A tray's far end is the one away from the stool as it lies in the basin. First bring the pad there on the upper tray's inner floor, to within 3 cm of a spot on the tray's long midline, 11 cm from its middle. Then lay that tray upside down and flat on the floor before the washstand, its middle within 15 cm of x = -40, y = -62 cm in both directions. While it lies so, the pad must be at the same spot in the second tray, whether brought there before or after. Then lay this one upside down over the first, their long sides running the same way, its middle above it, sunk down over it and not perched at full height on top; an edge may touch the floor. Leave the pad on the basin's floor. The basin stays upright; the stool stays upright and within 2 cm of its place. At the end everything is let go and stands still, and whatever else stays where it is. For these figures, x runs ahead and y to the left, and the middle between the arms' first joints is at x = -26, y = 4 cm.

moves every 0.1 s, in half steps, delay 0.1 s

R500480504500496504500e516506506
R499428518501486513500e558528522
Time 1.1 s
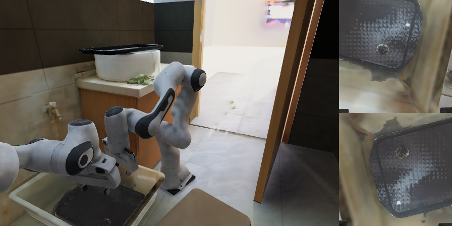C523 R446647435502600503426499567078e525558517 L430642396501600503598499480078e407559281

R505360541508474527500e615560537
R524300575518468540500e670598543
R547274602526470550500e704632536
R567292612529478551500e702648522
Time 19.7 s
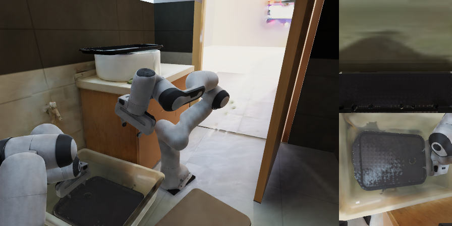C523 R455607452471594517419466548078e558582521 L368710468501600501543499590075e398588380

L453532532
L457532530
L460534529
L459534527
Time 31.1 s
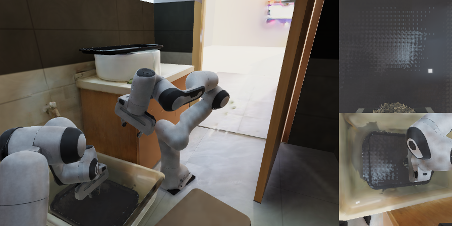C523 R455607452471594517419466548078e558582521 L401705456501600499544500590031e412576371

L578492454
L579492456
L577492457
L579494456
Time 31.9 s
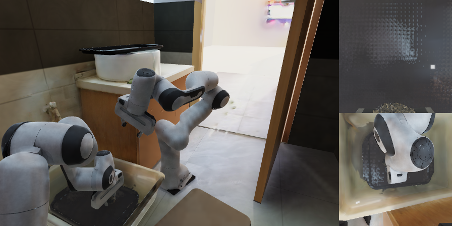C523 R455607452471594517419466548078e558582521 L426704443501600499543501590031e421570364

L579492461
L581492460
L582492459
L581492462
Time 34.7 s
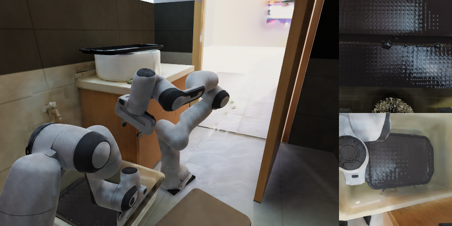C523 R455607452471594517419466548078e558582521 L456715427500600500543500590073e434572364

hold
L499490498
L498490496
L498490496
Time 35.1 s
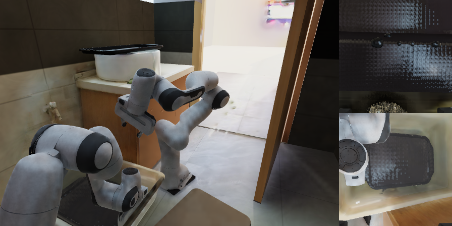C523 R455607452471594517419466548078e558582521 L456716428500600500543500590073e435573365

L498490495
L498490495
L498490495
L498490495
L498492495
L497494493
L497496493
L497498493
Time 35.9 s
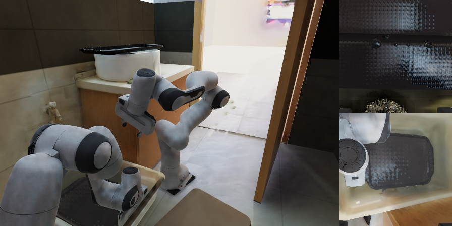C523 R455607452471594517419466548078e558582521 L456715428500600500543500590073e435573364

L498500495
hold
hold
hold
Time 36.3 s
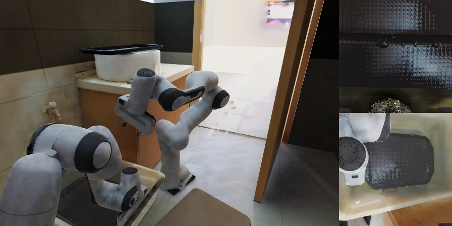C523 R455607452471594517419466548078e558582521 L456715427500600500543500590073e434572363

hold
L496466502
L494434501
L473418499500486500500
L452414495500472500500
L431428491500460500496
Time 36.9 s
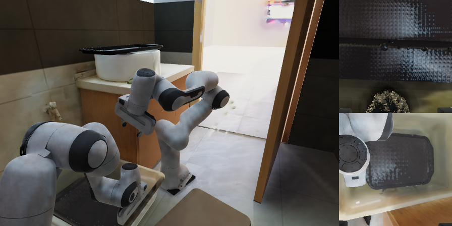C523 R455607452471594517419466548078e558582521 L455706428500600500538500592073e432568359

L424448488500456500500
L435468487500462500500
L447478489499464498500
L457482491499464498500
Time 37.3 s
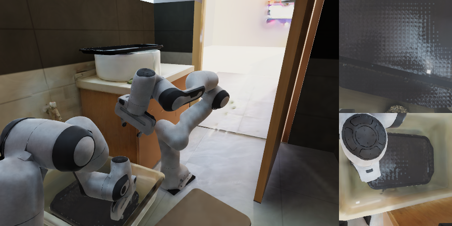C523 R455607452471594517419466548078e558582521 L445699427499600500519500598068e428563352

L464484494499466498500
L474486496499474498500
L481488497499466498500
L488490497499458498500
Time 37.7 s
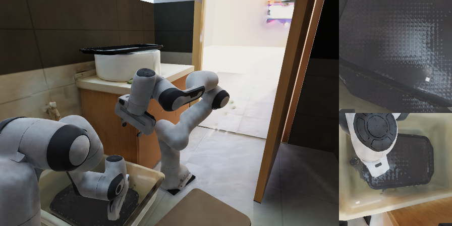C523 R455607452471594517419466548078e558582521 L440698426499600500504500600068e426561350

L489492496499450498500
L494492496499446498500
L496492495499444498500
L498490496498444496500
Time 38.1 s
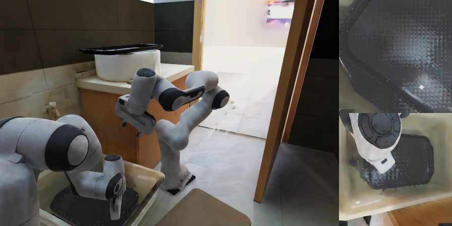C523 R455607452471594517419466548078e558582521 L438697425498600500478500598068e426561349

L498490496500444496505
L498490496500444496505
L500492496500442496505
L502492495500442496500
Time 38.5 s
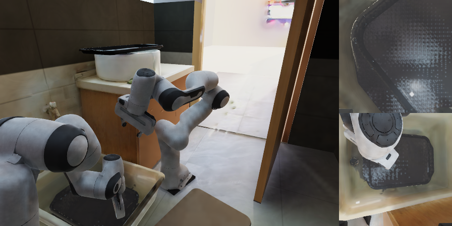C523 R455607452471594517419466548078e558582521 L437696425498600500449499586072e426560348

L502492495500442496500
L503492497500442496500
L503492497500442496505
L503492497499442494505
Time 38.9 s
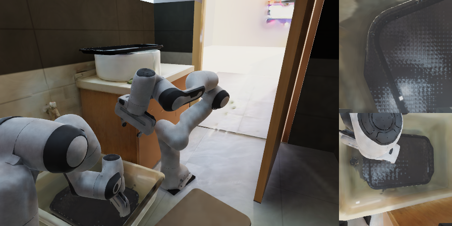C523 R455607452471594517419466548078e558582521 L437696424498600500429498571073e426560347

L503492497499444494505
L503492497499446494500
L503494497500462496500
L504494498500476496500
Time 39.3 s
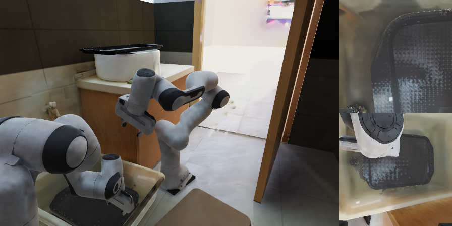C523 R455607452471594517419466548078e558582521 L437695424498600500414498550076e426560346

L504496498500488496500
L503496501500492496500
L503496501500494496500
L503496501500496496500
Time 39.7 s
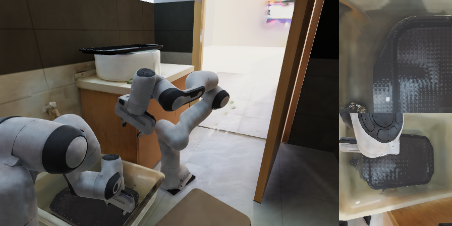C523 R455607452471594517419466548078e558582521 L437695424498600500412499547076e426560346

L504496500
L503496501
hold
hold
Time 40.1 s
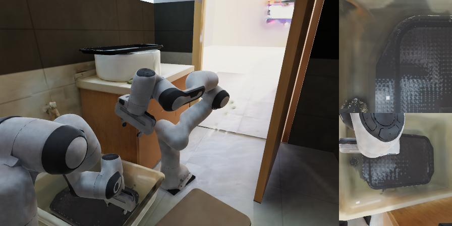C523 R455607452471594517419466548078e558582521 L438694424500600500410500545076e426559346

hold
hold
hold
hold
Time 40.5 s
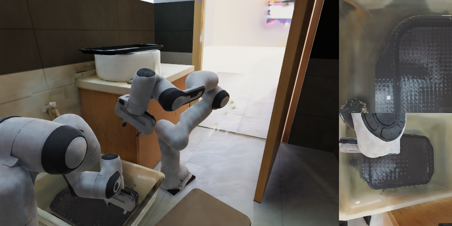C523 R455607452471594517419466548078e558582521 L437694424500600500411500546076e426559345

hold
L493526485497500493500
L490546472495500489500
L486554469493500490500
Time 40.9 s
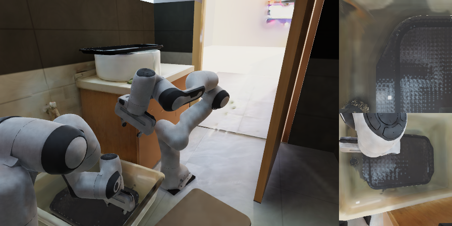C523 R455607452471594517419466548078e558582521 L437695422504600498411504546076e426559346

L484564474495500494496
L488566488498498496500
L489566496499500498500
L491564500500500500506
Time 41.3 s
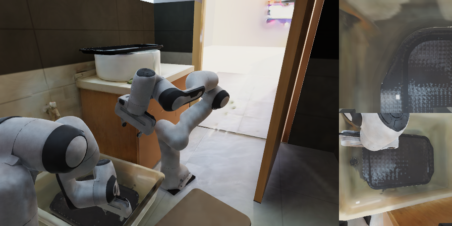C523 R455607452471594517419466548078e558582521 L436701417509599495411511545071e426560348

L493560503
L494550507501500502500
L498546510
L499544512
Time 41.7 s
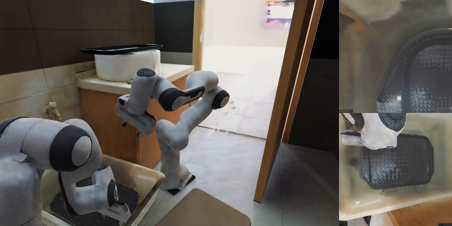C523 R455607452471594517419466548078e558582521 L435705415510599494412512545071e427562351

L498544516
L498546516
L499544518
L499540518
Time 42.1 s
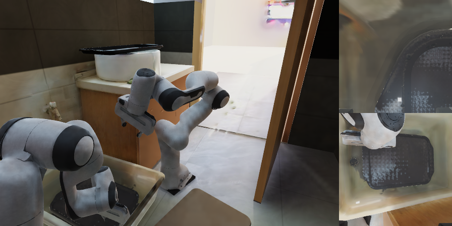C523 R455607452471594517419466548078e558582521 L435707414511599494412512546071e427563353

L500534520
L501530522
L501528522
L501528522
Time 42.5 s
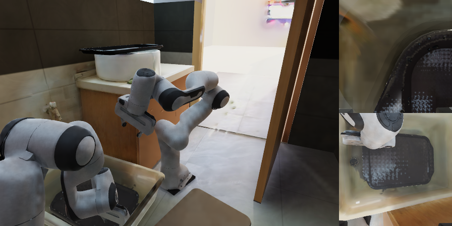C523 R455607452471594517419466548078e558582521 L435708415510599494412512546071e428564354

L501528517
L500524511
L500518504
L498508501
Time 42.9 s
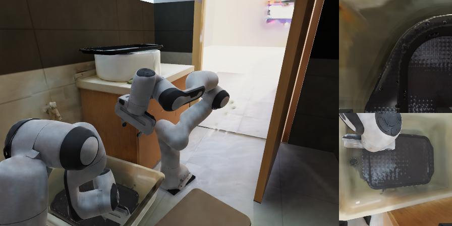C523 R455607452471594517419466548078e558582521 L435712417509599495412510546071e429566357

hold
L499492498
L501490497
L501490497
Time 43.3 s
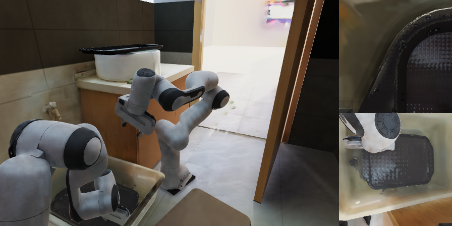C523 R455607452471594517419466548078e558582521 L435713417509599495411510545071e429567359

L501490497
L501490497
L501490497
L501490497
L500492496
L500494496
L499496494
L499498492
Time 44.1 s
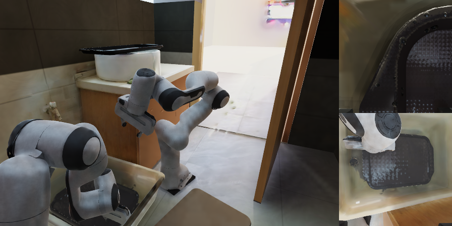C523 R455607452471594517419466548078e558582521 L435712418509599496412510546071e429567358

L498500490
L499500492499500498494
L498500495499500498494
L499498498500500500489
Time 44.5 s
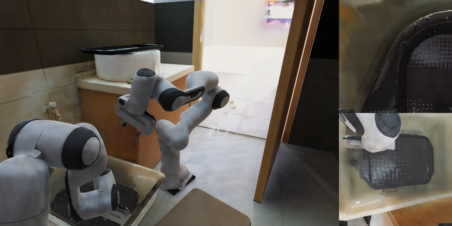C523 R455607452471594517419466548078e558582521 L435712417509599495411510545058e429566358

L500498500500500500489
L501500502500500500489
L501500502500500500489
L498502501500500500494
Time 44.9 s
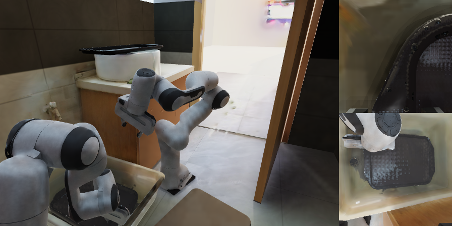C523 R455607452471594517419466548078e558582521 L435711417510599495412511545044e429566357

L498502501500500500489
L498502501500500500489
L499502503500500500489
L499502503500500500489
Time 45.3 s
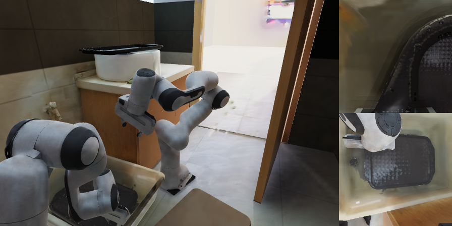C523 R455607452471594517419466548078e558582521 L435711417510599495412511545033e429566357

L499502503500500500494
L499502503500500500494
L499502503500500500494
L499502503500500500504
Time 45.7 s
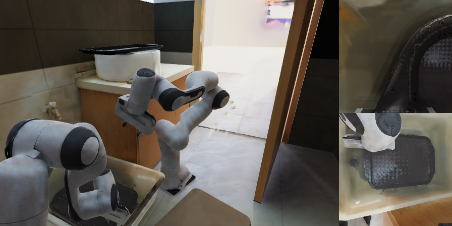C523 R455607452471594517419466548078e558582521 L435711417510599495412511545033e428566357

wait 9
L500494500499500498500
L502484499498500495500
L504466498494500492500
L505448498492500486500
L509424496489500481500
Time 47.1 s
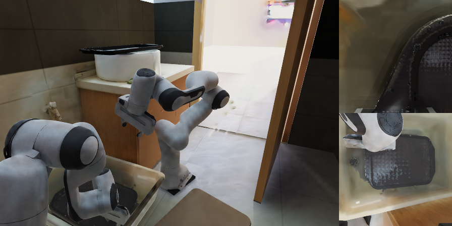C523 R455607452471594517419466548078e558582521 L435710417511599494412513545033e427565356

L508406494488500477500
L504392494487500475500
L499384494486500473500
L499406492488502479500
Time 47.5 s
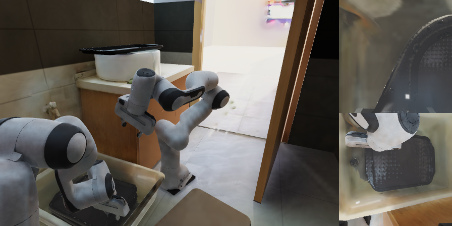C523 R455607452471594517419466548078e558582521 L435698419523597490413525543033e422560349

L494408492487502480500
L492408492487502480500
L494424492488502483500
L489418494487504482500
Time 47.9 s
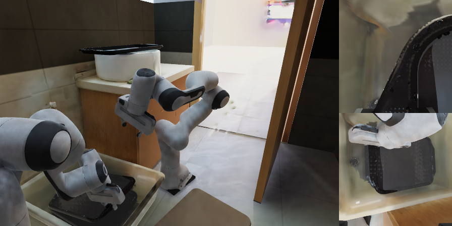C523 R455607452471594517419466548078e558582521 L433686420533593486416536542033e417557341

L484412494485504481500
L486424493486504484500
R482514495505498506500 L482418495486504482500
R463528490508496512500 L479416496485504481500
